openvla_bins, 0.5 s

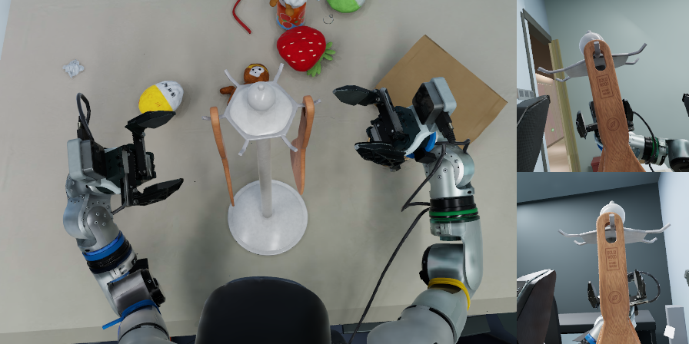R 116 -66 609, -80 -12 -58, -19 -87 45, 81. L -106 -29 594, 80 -27 -54, 17 96 -24, 81. Camera 869, -2 -40 -91

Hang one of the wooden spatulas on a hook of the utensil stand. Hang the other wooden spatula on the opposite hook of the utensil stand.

135 127 128 128 128 128 255 121 129 127 128 128 128 255
